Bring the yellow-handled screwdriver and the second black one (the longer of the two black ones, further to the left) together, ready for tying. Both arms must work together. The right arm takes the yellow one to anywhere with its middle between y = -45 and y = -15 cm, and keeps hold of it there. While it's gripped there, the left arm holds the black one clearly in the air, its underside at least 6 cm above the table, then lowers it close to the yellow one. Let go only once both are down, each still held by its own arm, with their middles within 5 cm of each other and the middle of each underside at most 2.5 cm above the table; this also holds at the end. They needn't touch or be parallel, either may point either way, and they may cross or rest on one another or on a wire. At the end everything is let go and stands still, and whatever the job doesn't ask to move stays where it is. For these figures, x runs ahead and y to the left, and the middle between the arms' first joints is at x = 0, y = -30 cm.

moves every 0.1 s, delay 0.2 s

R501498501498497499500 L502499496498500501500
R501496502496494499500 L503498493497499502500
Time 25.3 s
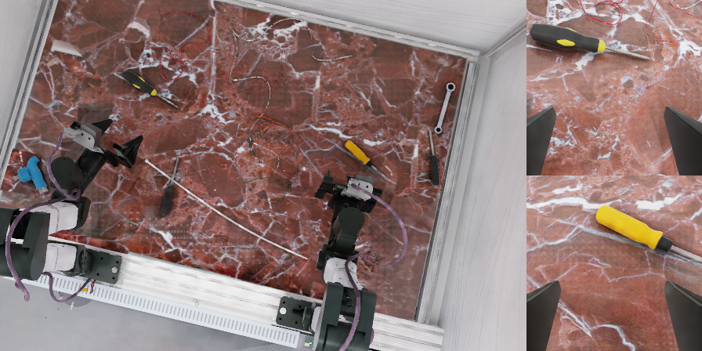C584 R554840282520538590597505477089 L417831312551520584586480453089

R502491504493488497493 L508496484494498504494
R504482510492483496492 L512493477491498506494
R504475516490477495488 L515497466485496510488
R502477515486472494492 L513504459479494513492
R499484511482468494488 L513511454474492516487
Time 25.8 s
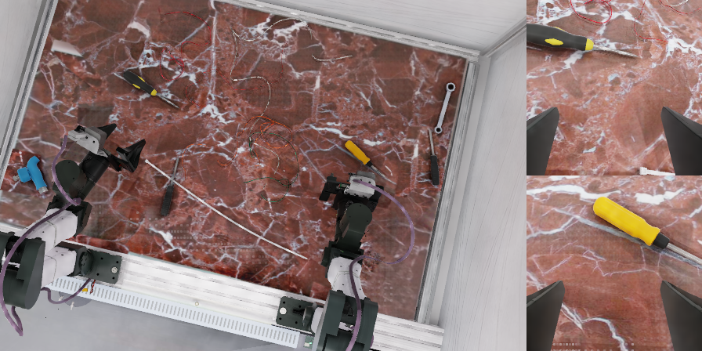C584 R556839282514545588599501484081 L421827308551523583586481453083

R497489506479467495492 L510513454471489517492
R496493503478466496488 L507515453470487519487
R496498502477466496493 L504515451471486520492
R497502500476466497488 L502513450473485520487
R498503499476466497493 L501509451475485519491
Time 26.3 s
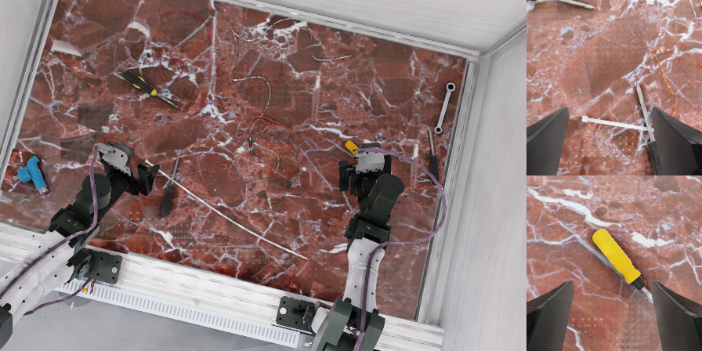C584 R561829291490561578598491519062 L433827288544553572589485457062

R499502500477466497491 L501508453477484519490
R499502499477467498495 L501506455478484518495
R499504496479469499500 L500503461482485516500
R498504494480471500500 L499501466485487514500
R495504490483476501500 L497499475489489511500
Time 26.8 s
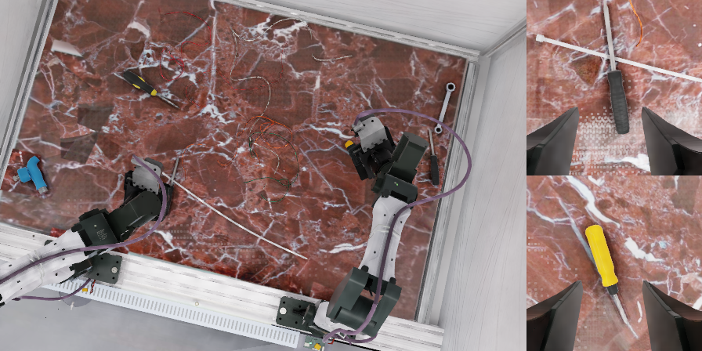C584 R565829297473580553584492554051 L439830269524580555594494467051

R494503489486481502500 L497498481492491508500
R492501488490488503500 L496496490496492505500
R492499489493492503500 L497494496499494503500
R493497491496496503500 L498493500501496502500
R494497495497497502500 L499493501502497501500
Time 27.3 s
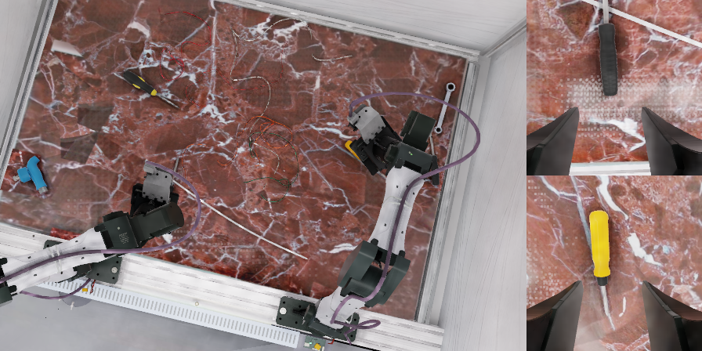C584 R566831296466587536572499570051 L439832262512587547597500475051

R496496497498498502500 L500492502
R496496498 L501492503
R498497499 L501493503
R497499499 L500496503
R497501499
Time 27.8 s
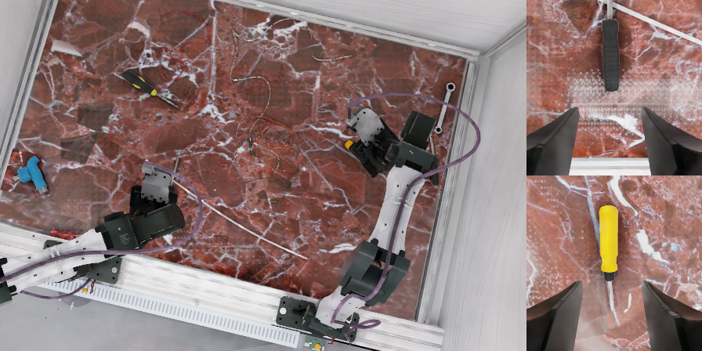C584 R565830295465587533570501572051 L439831261511587547597501477051

R498501500
hold
R499499502
R498498502
R499498502
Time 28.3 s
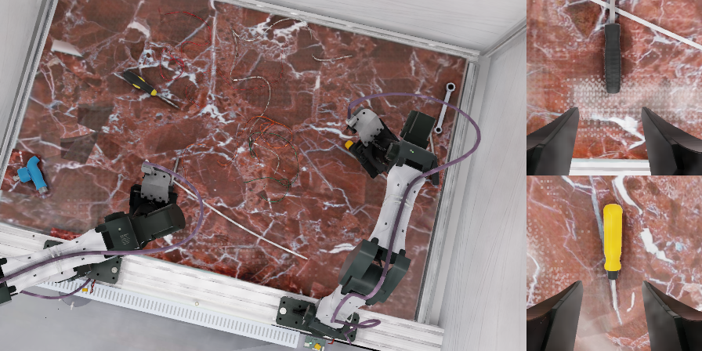C584 R565830294464588531569503572051 L438830262509587549598502478051

R499499501
hold
hold
hold
R498504503 L502504503
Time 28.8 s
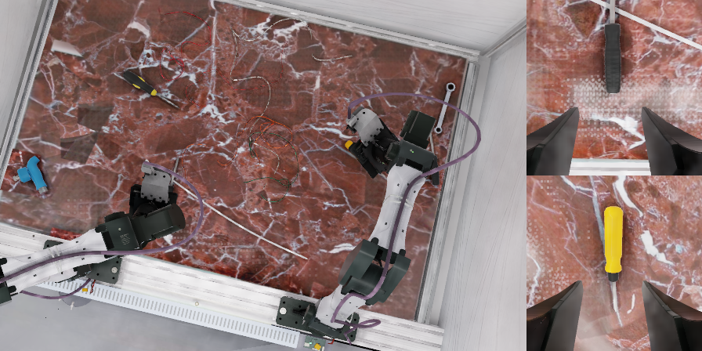C584 R565830294463587532569503572051 L438830262509587549598502478051

R496508505 L503508507
R493523508 L504522512
R489537509500501500500 L506534516
R489551506 L503546514499500500500
R491558503498503501500 L503552510
R496546503 L505541506499501497500
R500533504501503499500 L506529504500502496500
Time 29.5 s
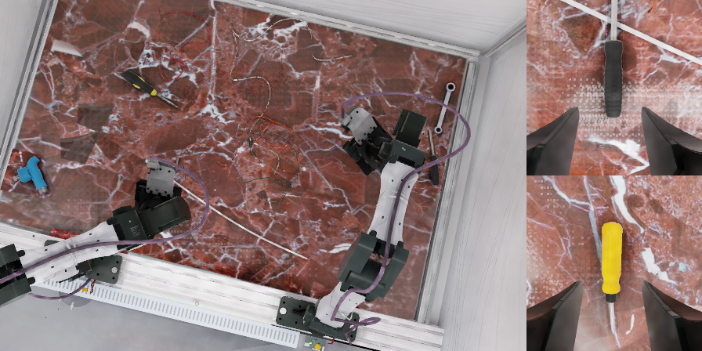C584 R562839297462587532568503573051 L439840266506587549598505480051

R500520504 L507516503500501495500
R500514503 L505511502499502496500
R499512499 L501510500499501497500
R498512496 L497509498
R497511495497501500500 L496508497
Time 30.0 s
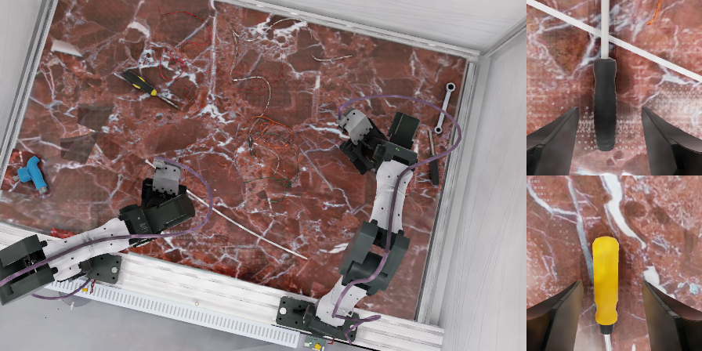C584 R562847299463586534569501572051 L441848267508586550598502480051

R497511494497501500500 L496507497497501500500
R496511493497501500500 L496507497497501500500
R496510494497501500500 L495507497497501501500
R497509494497501500500 L495506497
R499505497 L497504497
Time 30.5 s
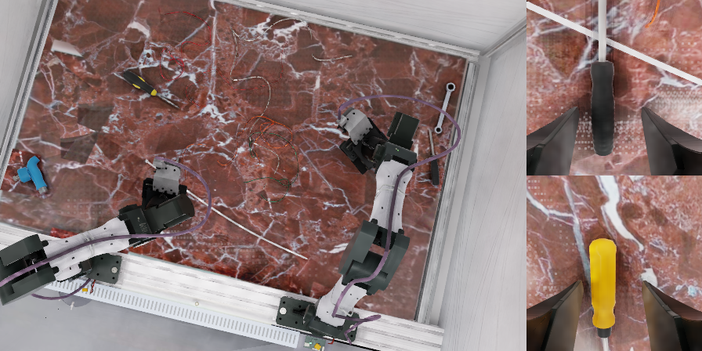C584 R562849298463586534570501572051 L441849268509586550598501480051

R501504498 L499502498
R501504497 L499501498
R501504497 L499501499
R501504497 L499501499
R501503497 L499501499
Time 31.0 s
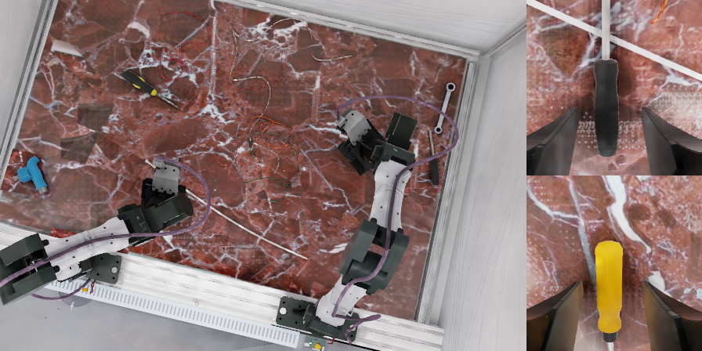C584 R561849298463586534570502571050 L441849267509587549598502479050

R501503497499501500460 L499501499499500500460
R501503497499501500460 L499501499500500500460
R500503496498500500462 L498501499500500500461
R499503494497500500481 L498501500500500501482
R499503494497500500481 L498501500500500501482
R499503494497500500481 L498501500500500501482
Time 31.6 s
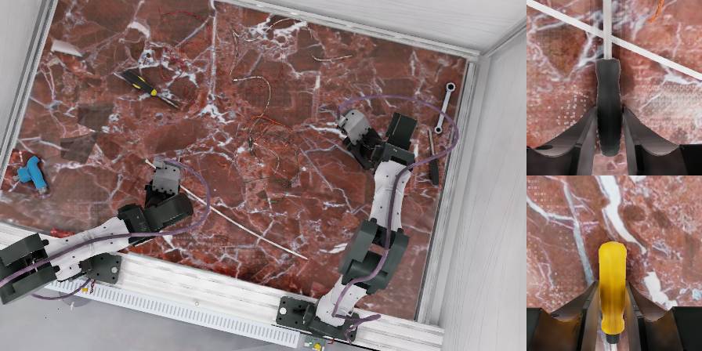C584 R562849299464586535570501571020 L441850267510587548598501478019

R499496494 L498495499
R499490494 L497490499
R494472495497504502490 L497475502500500499490
R490454496497507503490 L498459504
R472440504497515506490 L506443519500500493490
R458426515499521507490 L517431533500500487490
R444429529503526507490 L522439550499501485490
R435439536504529508490 L523452556498503485490
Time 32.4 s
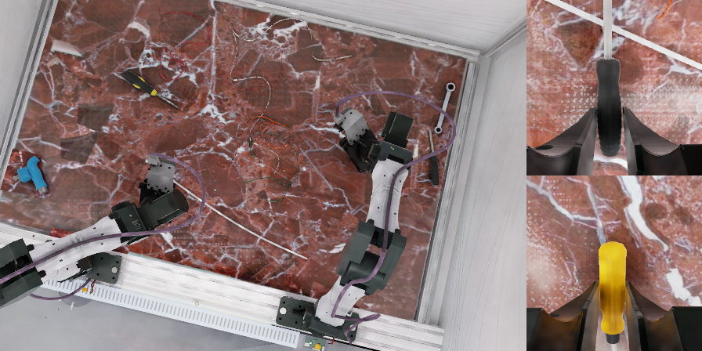C584 R557846296462588530575510565020 L439842269510588546598500480019

R432456537503531509490 L527468561498505486490
R434468541503533510490 L531479563498506486490
R436471546504535509490 L537482567499507484490
R437472550505536510490 L541478572501507481490
R436474554506536510490 L541474570503506480490
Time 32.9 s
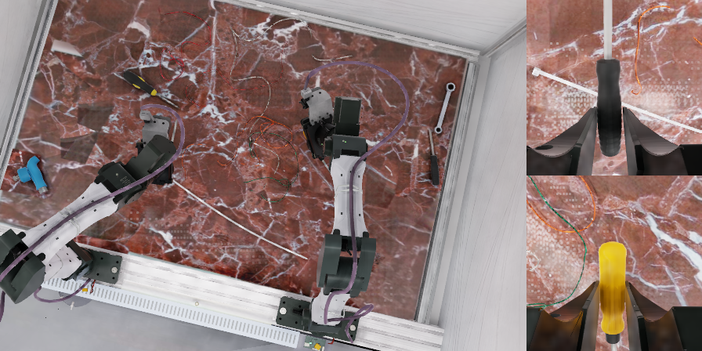C584 R528836303465587535589520541020 L444832290520589541598486484019

R435478553505536510490 L539473566504505481490
R435482551505535510490 L533474551505505484490
R434483551505535511490 L529476540505505486490
R438494549505535511490 L522477526505504489490
R441504548506535511490 L518478517505503491490
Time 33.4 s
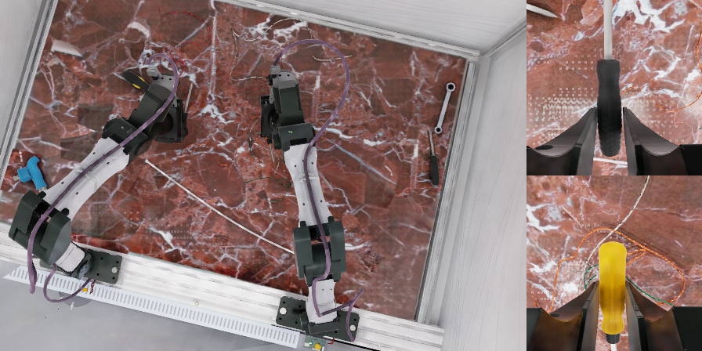C584 R497837317473586544596528504020 L453831313534586537594470484019

R458512540506527508490 L515478514506503493490
R471515534507519506490 L514478513506502494490
R487504530509512504490 L513478514506502494490
R494491531511508503490 L513478514506501494490
R498493525509505502490 L511481512506501495490
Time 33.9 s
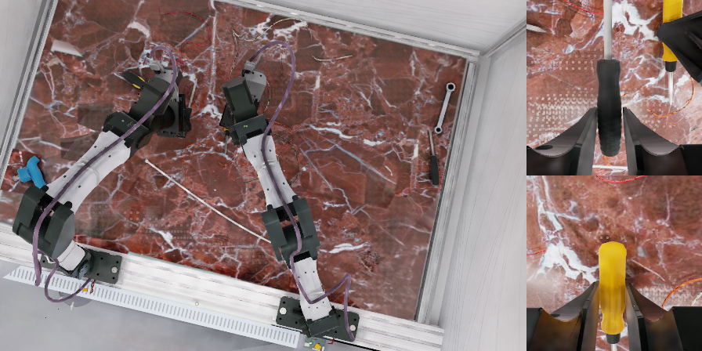C584 R479848323479586546592534480020 L455831314537586536593467483019

R500494521508503501490 L507488507504501497490
R502494518506503500490 L503495503
R503495515505502500490 L502497501
R504495514505502500490 L501497500
R504495513505502499490
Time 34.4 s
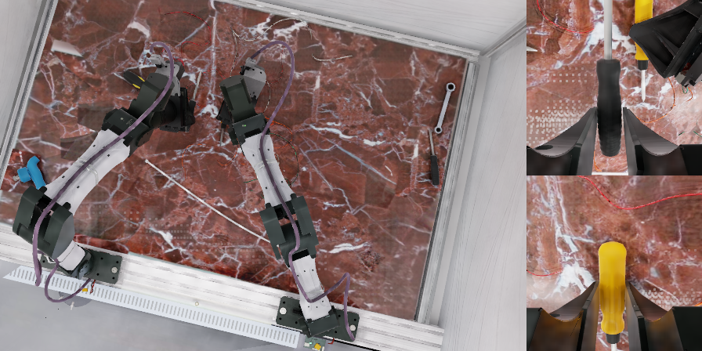C584 R477848327479583551590537478020 L457826317541582539591464480019

R504495513504502499490
R503495511504501499490
R503495509503501499490
R503495506
R502495505
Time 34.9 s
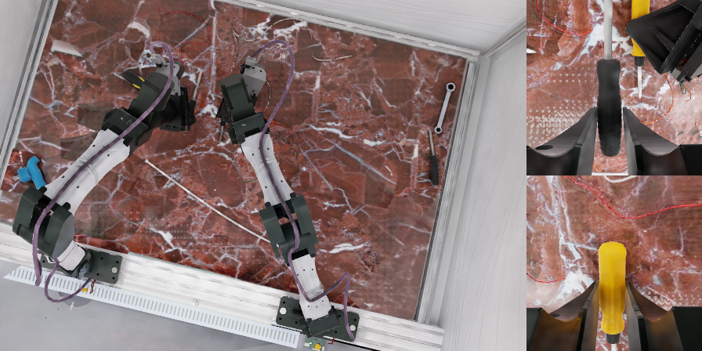C584 R477848328479582553590538478020 L458826318541582540591464480019

R501495504
R501496503
R501496503
R500496503
R500496502
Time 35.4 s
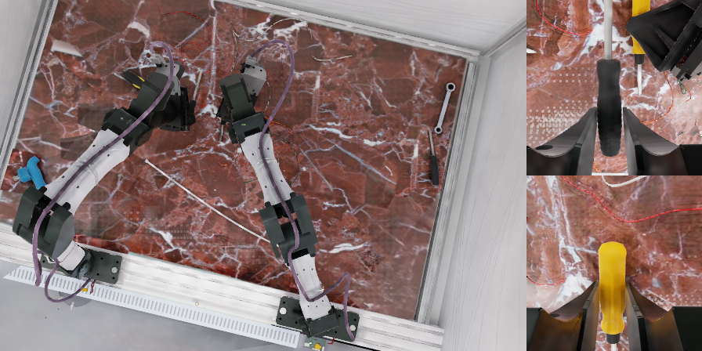C584 R477848329480582554590537477020 L458826318541582540591464480019

R500496502
R500496501
R500496501
R499496501 L504505499
R500496501 L508510498
R499496501 L517524496
R499496501 L525539494
R499496501 L529556491
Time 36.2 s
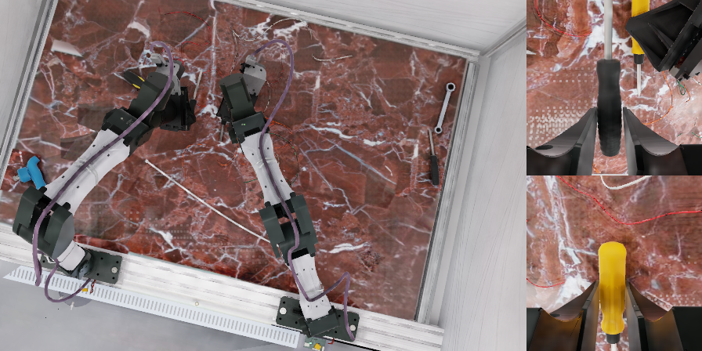C584 R477848329480582554590537478020 L459825318543581541590463479019

R500496501 L527569489496498502490
R500496501 L517561492496496502490
R499496501 L510545497498495501490
R499496501 L505528501500495500490
R499496501 L503520502500496500490
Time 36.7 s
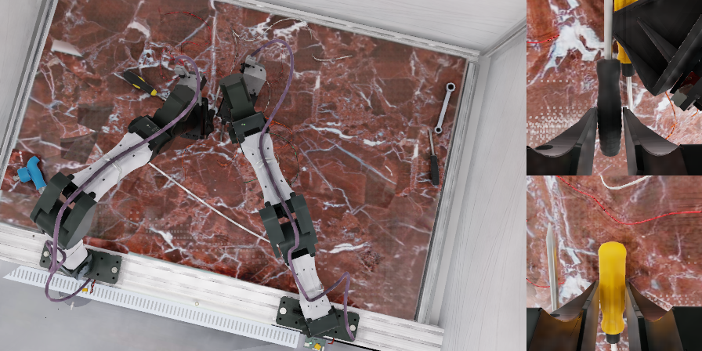C584 R477848329480582554590537478020 L468841315543582538590463476019

R500497500 L500520499499496501490
L498522495497497503490
L496522493497497503490
L496522493496497504490
L496521493496497504490
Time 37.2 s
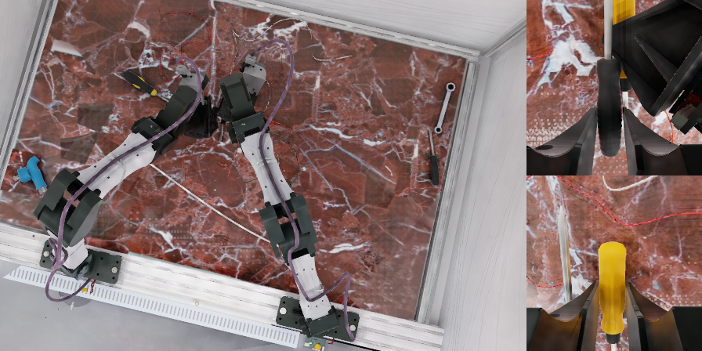C584 R477848330480581555590537478020 L470841317545579541589461477019

L496521493496497504490
L496519493497498503490
L496513495498499502490
L498505498
L501499502
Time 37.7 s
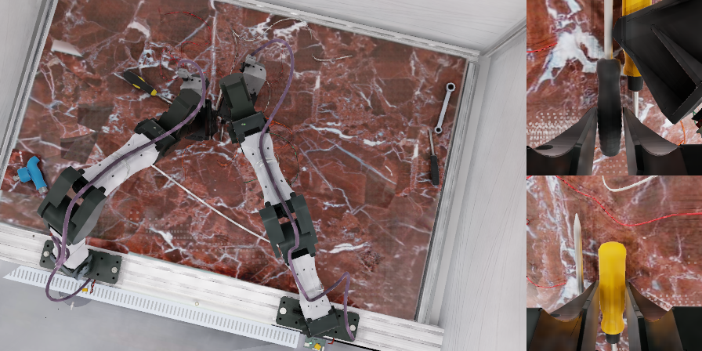C584 R477848330480581555590537478020 L469846315542582540591463479019

L501497502
L501497502
L501498501
L501498501
L501498501
